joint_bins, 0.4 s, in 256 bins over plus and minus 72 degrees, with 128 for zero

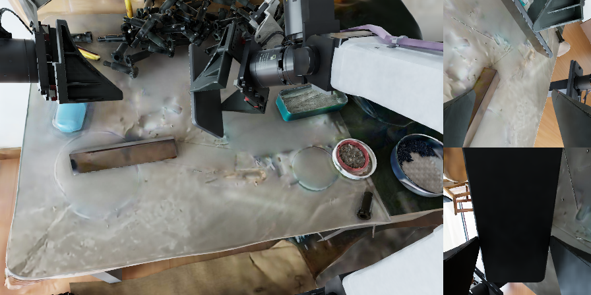R joints 0 97 61 -16 -38 30, 382 -112 125, 48 62 -62, -7 -68 -73, 79. L joints -3 111 81 -32 69 16, 388 58 164, 13 -94 -32, -68 -31 66, 87. Camera 60 1 563, 43 -21 -88, -23 -97 12

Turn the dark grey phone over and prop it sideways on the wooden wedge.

129 126 106 179 108 160 177 130 120 92 230 129 38 254
